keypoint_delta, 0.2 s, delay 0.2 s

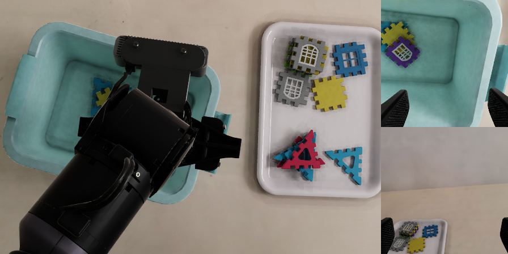R 381 504 -90, -7 12 99, 99 12 6, 100. L 9 571 19, 9 99 5, 99 -9 -14, 75. Camera 729, 7 100 5, 100 -7 0

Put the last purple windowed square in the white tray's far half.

R500500500500500500500499500 L460542511485509510478490525
